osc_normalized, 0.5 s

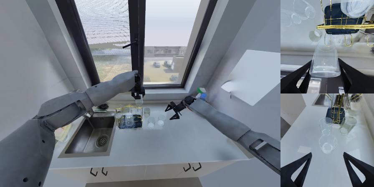R 618 -197 111, -14 75 -64, 98 19 0, 89. L 710 69 239, 13 -8 -99, -2 100 -9, 68. Base. Camera 152 60 674, 82 0 -58, 0 -100 0

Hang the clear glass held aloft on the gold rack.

[-0.004, 0.011, -0.007, 0.006, 0.004, 0.001, -1.00, 0.016, 0.001, -0.020, 0.113, -0.022, -0.009, -0.26, 0.000, 0.000, 0.000]
